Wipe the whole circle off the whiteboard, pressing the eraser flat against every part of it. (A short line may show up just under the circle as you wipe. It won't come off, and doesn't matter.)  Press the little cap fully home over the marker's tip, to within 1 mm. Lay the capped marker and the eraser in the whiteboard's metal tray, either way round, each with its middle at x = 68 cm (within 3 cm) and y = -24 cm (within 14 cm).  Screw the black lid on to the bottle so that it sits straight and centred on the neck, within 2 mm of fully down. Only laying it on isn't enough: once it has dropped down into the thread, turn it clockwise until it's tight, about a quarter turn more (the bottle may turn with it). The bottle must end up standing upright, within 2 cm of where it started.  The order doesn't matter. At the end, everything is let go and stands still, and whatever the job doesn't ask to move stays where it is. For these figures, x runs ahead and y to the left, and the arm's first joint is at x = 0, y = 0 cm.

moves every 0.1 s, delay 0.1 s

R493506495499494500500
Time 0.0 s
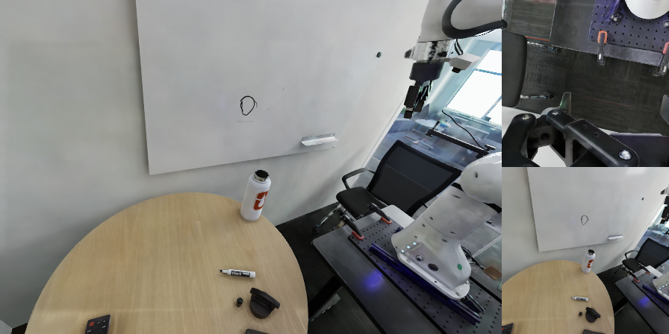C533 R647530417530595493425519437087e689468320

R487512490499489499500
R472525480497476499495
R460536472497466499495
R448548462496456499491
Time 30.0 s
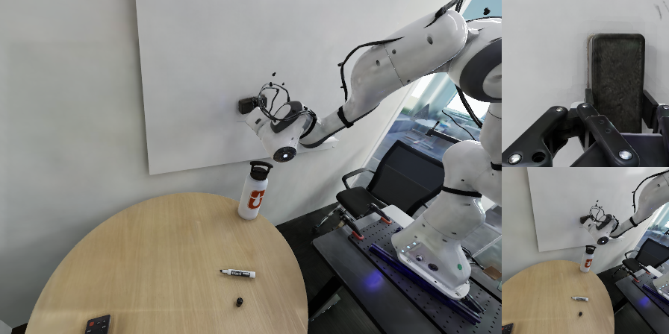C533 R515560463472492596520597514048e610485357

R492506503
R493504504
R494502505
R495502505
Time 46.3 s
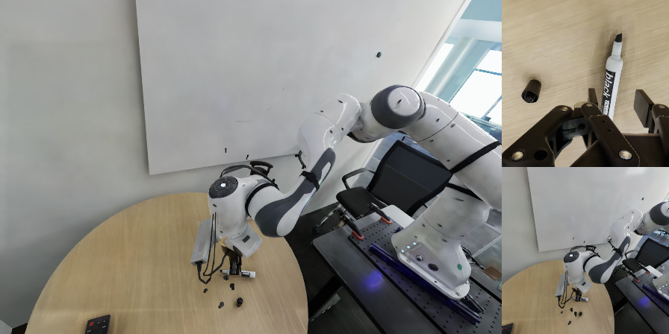C533 R523661341527596501499499600042e595529383

R493516499
R492508499
R493504499
R494502499
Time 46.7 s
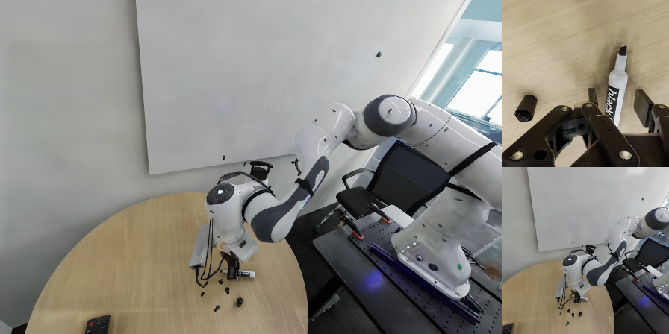C533 R523666341528596499501501600042e594534383

R495503498501500502460
R496503498501500502460
R496503499501500502461
R497503500500501501472
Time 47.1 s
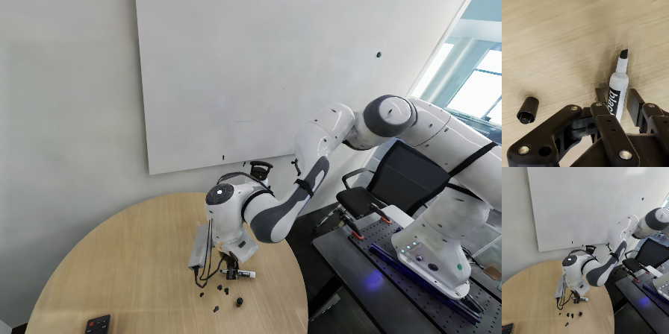C533 R522666340527596500500500600019e594534382

R498502501500501501482
R499502501500501501484
R500502501500501500484
R500502501500501500484
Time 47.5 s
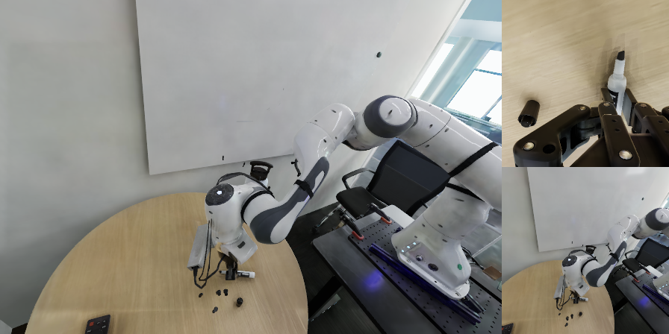C533 R521666340526597500500500600017e593534382

R500502501
R500502501
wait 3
R501502500
R501502500
R501502500
R501502500
R501502500
R501502500
R501502500
R501502500
R501502500
R501502500
R501502500
R501502500
R501490500
R501479500
R502470500508505500490
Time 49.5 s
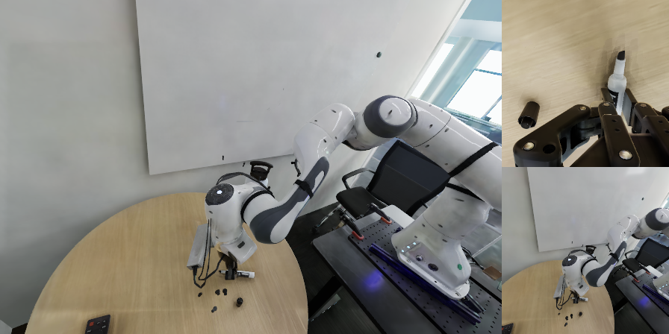C533 R521666340526597500501500600017e593534381

R503463499516509500490
R506462496529515500490
R510464497539519500490
R509467497545521505490
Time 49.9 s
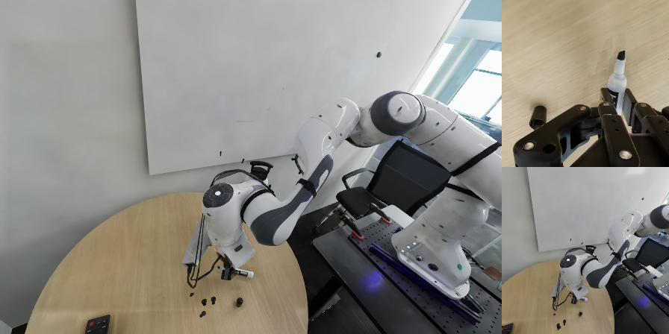C533 R520660339526596514516481597017e592529373

R505469498548522510490
R502471501547522517490
R501472504546521522490
R501473505542520529490
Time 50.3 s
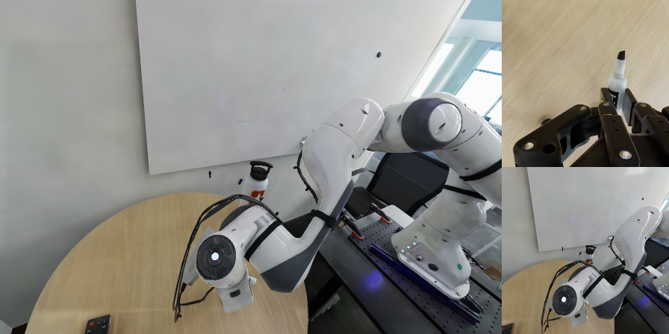C533 R521655336520584551542446573017e590526353

R501473505540518533490
R501473505536515538490
R501473504534513542490
R502473503530510546490
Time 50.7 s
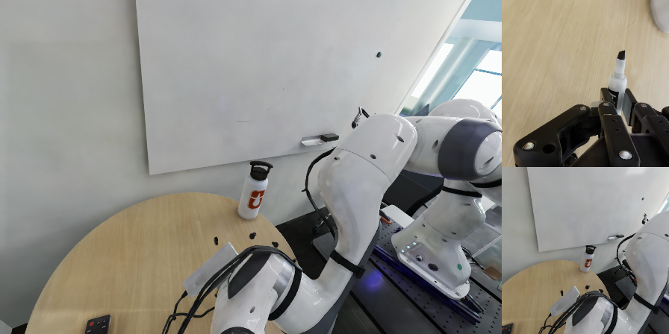C533 R520650335502564577573446543017e592527336

R505474502527508548490
R507478502522505546490
R507481503519503543490
R507488504515502534490
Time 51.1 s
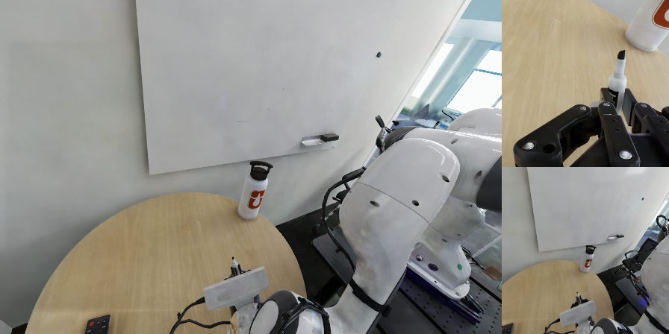C533 R519646334483544588592475530017e595528324

R507493505513501527490
R506501506509501517490
R505507506507502510490
R504508506505502505490
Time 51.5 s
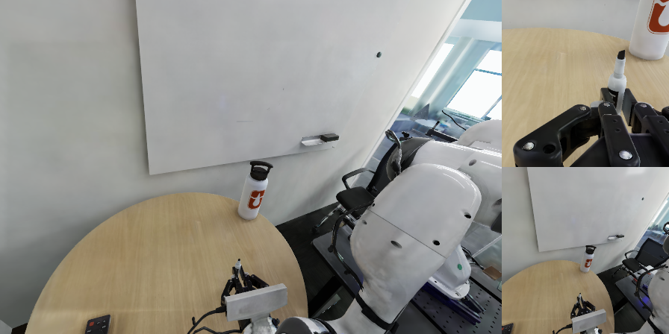C533 R520646333473529592596498529017e597533318

R503507505504502502490
R503505504503502501490
R503504503503502501490
R504503502503502501490
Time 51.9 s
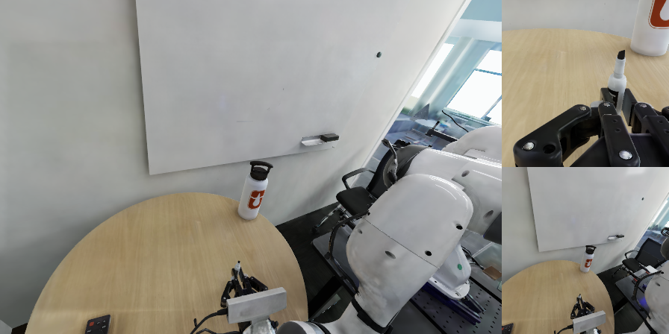C533 R520649334473528592596500529016e597536317

R504504502503502501490
R505504502503502500490
R505504503503502500490
R506504503503502500490
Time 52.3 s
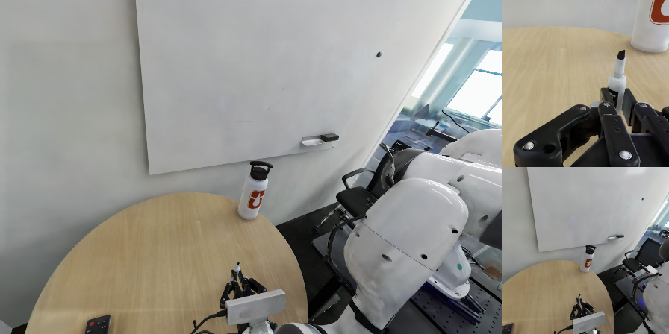C533 R520651334473528592596500528016e597538317

R507506503503502499490
R507506503503502499490
R507506503502502499490
R507506503
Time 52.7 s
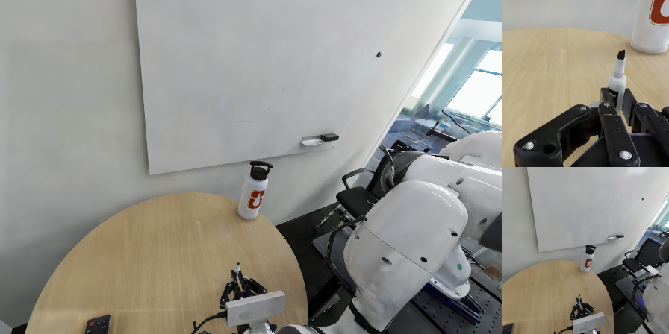C533 R520651334473527592596500528016e597539317

R507506504
R507506504
R507506504
R507506503
R507506502
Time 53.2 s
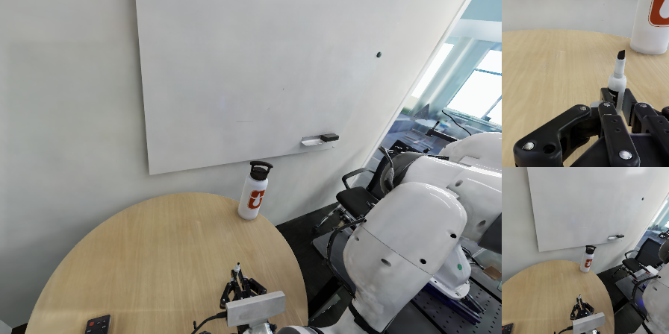C533 R520651334473525593596500528016e597539317

R506506501
R506506501
R506506501
R506506501
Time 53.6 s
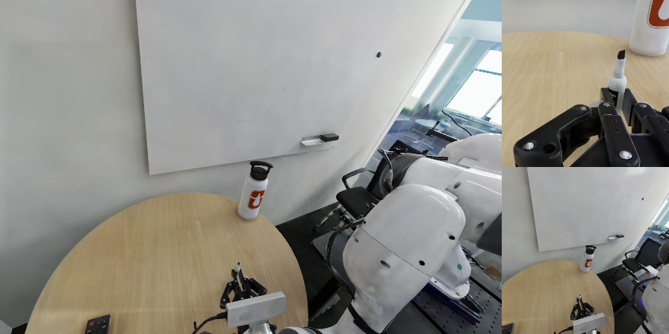C533 R520651334473524593596500528016e597540316

R505506501
R504506501
R504506501
R504506501
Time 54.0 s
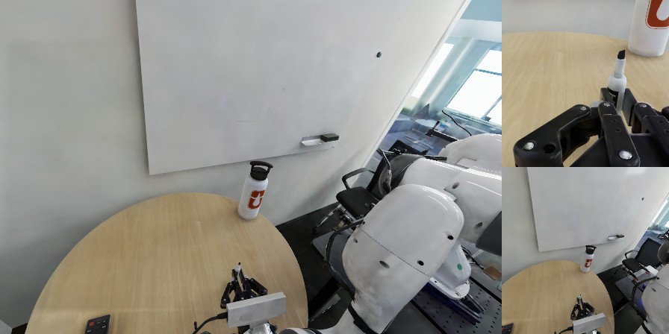C533 R521651335473524593596500527016e597540317

R504506501
R504506500
R504506500
R504506500
R504506500
R504506500
R502503500500500499490
R500500500
R500500499500500500526
R500500499500500500526
R500500499500500500526
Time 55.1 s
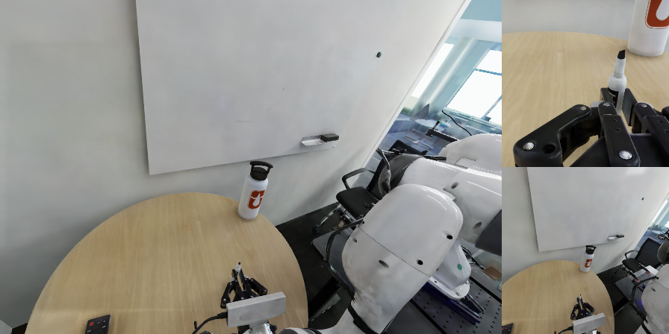C533 R521652335474525593596499527026e597541317

R497496498500500501517
R494491497500500501507
R494489497
R499489486
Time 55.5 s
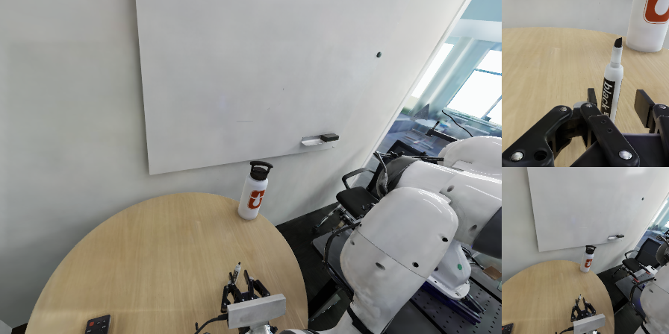C533 R521653334474525593596500527043e597542317

R505490475
R512497462494499498500
R516504453487500495500
R518511453480500493500
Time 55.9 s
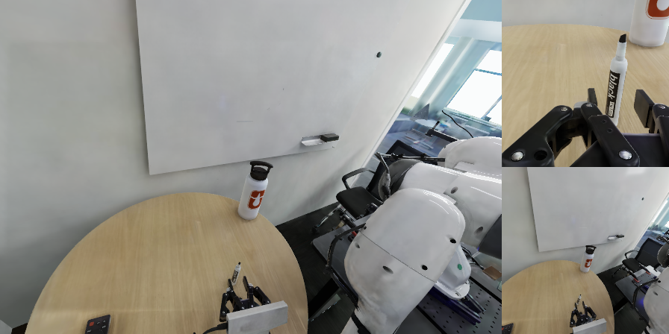C533 R522653325474530592596501528043e597541316

R516514457475501492500
R513512470477501492500
R513509482481501492500
R512505493488500494500
